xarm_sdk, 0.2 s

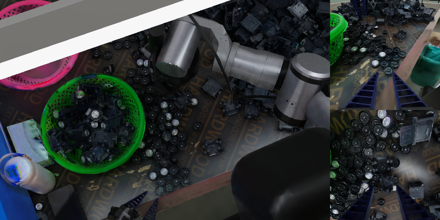R 440 -42 72, 6 4 -100, 34 -94 -2, 47. L 212 133 36, 52 -78 -35, -83 -55 0, 31. Camera 100 142 1211, 25 -11 -96, -41 -91 0
right.set_servo_cartesian([439.8, -42.0, 71.5, -178.8, -3.9, 19.5])
right.set_gripper_position(388)
left.set_servo_cartesian([211.6, 133.4, 35.6, -179.8, -69.6, -56.7])
left.set_gripper_position(254)

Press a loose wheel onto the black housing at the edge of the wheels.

right.set_servo_cartesian([439.9, -42.2, 71.8, -178.9, -3.9, 19.5])
right.set_gripper_position(380)
left.set_servo_cartesian([211.6, 133.4, 35.4, -179.8, -69.7, -56.8])
left.set_gripper_position(245)
